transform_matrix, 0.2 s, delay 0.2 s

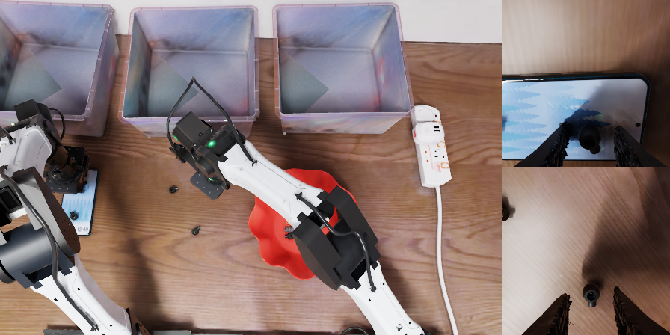R 352 122 37, 10 13 -99, 80 -60 1, 30. L 345 429 22, -1 1 -100, 100 -6 -1, 32. Camera 57 45 914, 35 0 -94, 2 -100 1
right matrix: 0.589 0.802 0.104 0.352 0.791 -0.598 0.127 0.122 0.164 0.007 -0.986 0.037; gripper: 0.030
left matrix: 0.061 0.998 -0.007 0.345 0.998 -0.061 0.011 0.429 0.010 -0.008 -1.000 0.022; gripper: 0.032

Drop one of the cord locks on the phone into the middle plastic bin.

right matrix: 0.600 0.797 0.078 0.349 0.791 -0.605 0.093 0.117 0.121 0.006 -0.993 0.015; gripper: 0.026
left matrix: 0.058 0.998 -0.009 0.345 0.998 -0.058 0.010 0.428 0.009 -0.010 -1.000 0.020; gripper: 0.026
